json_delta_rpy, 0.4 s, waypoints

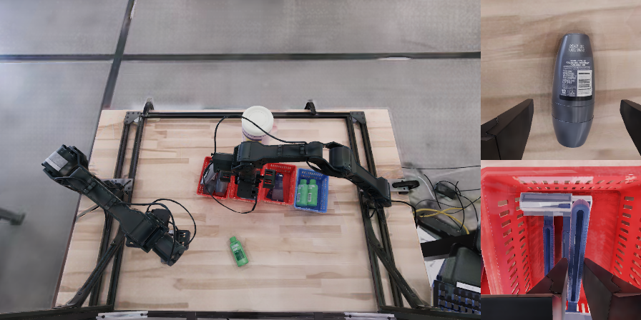R 56 -9 57, 1 0 -100, 15 99 0, 10. L -159 262 73, 0 0 -100, -6 -100 0, 64. Camera -302 3 1050, 41 1 -91, 0 -100 -1

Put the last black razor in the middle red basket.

{"right": {"position": {"x": 0.6, "y": 0.6, "z": -11.3}, "rotation": {"roll": -0.3, "pitch": 0.0, "yaw": 0.0}, "grip": 0.31}, "left": {"position": {"x": -0.2, "y": 0.3, "z": -0.2}}}
